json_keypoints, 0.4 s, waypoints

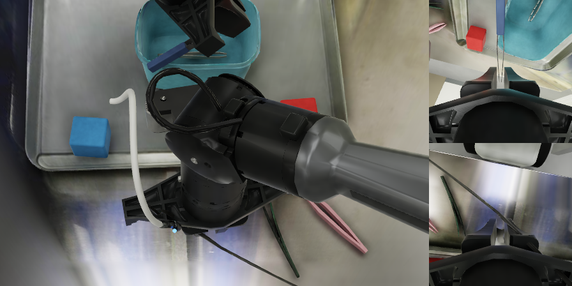R 198 -14 40, -2 2 -100, -17 98 3, 11. L 378 -40 139, 0 -61 -79, 96 23 -18, 10. Camera -4 2 713, 39 -3 -92, -3 -100 3
{"right": {"points": [200.3, -17.1, 159.6, 200.3, -29.8, 39.2, 194.9, 1.0, 40.0]}, "left": {"points": [378.8, 33.3, 234.2, 392.5, -36.1, 136.2, 364.2, -42.9, 141.5]}}

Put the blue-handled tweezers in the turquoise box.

{"right": {"points": [201.3, -18.1, 147.3, 203.5, -29.7, 27.3, 199.5, -6.1, 27.3]}, "left": {"points": [393.1, 24.8, 236.3, 409.2, -42.7, 137.8, 389.2, -44.4, 137.8]}}
